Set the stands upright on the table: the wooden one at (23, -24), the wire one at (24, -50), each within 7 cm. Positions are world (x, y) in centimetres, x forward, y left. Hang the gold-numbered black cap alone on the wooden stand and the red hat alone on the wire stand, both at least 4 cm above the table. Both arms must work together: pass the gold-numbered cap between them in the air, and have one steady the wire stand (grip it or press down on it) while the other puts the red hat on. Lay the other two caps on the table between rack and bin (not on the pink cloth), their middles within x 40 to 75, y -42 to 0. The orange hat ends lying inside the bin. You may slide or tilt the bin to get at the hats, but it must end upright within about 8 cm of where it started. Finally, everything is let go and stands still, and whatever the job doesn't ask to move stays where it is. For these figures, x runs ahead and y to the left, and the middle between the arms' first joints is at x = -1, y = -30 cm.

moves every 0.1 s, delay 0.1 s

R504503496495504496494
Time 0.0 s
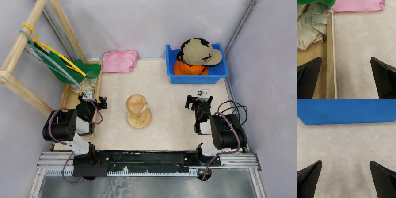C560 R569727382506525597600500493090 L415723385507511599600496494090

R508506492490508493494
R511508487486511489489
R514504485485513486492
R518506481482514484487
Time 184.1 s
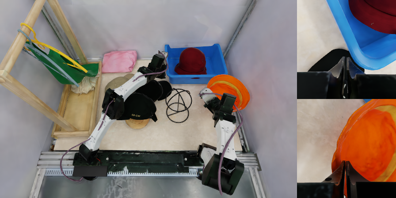C560 R590714362500566575572448546002 L523718425544558568589481458000

R499526495492499501499
R499525495492499501499
R499526495492499502499
R499526494492500502499
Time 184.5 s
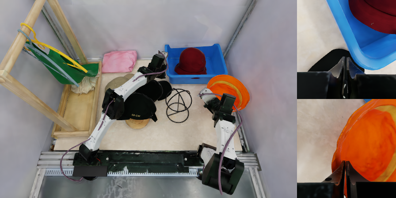C560 R590715363500566575572448546002 L523718425544558568589481458000

R498524494493500502499
R498515495495500501499
R500507498
R499507498
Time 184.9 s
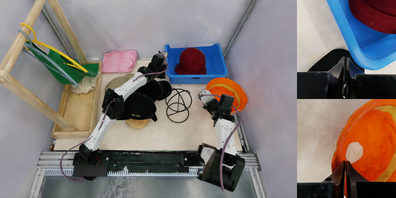C560 R590720362499569572572451549002 L523718425544558568589481458000

R499506498
R499506498
R499506498
R499506498
R499506498
R499506498
R499506498
R499506498
R499506498498500501537
R499506498498500501537
R499505497498500501531
R499500498
R499497499
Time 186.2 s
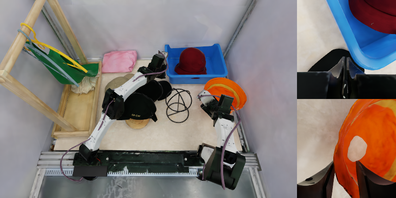C560 R590722362499571571572452550038 L523718425544558568589481458000

R499497499
R499497499
R499497499
R499498499
hold
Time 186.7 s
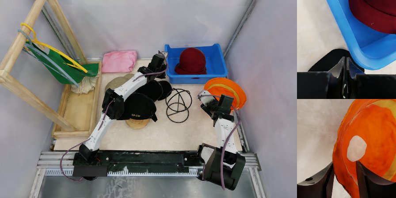C560 R590721362499570571572451549038 L523718425544558568589481458000

hold
hold
hold
hold
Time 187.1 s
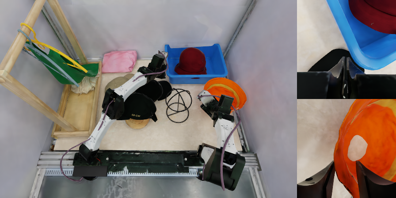C560 R590722361499571571572452550038 L523718425544558568589481458000

R500498501
R500498501
R500482497
R500466492
R500448495500501502500
